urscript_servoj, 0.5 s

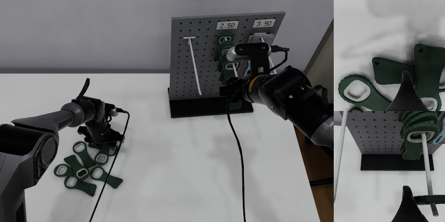R joints 27 90 -78 -20 46 31, 407 -164 319, 62 4 -78, 8 -100 1, 45. L joints -13 129 -80 2 43 -1, 398 213 25, 0 -1 -100, -23 -97 0, 49. Camera 7 23 844, 53 -1 -84, -1 -100 1
servoj([0.4693, 1.5678, -1.3597, -0.3568, 0.8056, 0.5427]) # right
rq_move(141) # right
servoj([-0.2249, 2.2483, -1.3971, 0.0317, 0.7528, -0.0170]) # left
rq_move(131) # left

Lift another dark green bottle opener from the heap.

servoj([0.4673, 1.5803, -1.3705, -0.3627, 0.7845, 0.5503]) # right
rq_move(174) # right
servoj([-0.2247, 2.2606, -1.3841, 0.0426, 0.7372, -0.0175]) # left
rq_move(133) # left
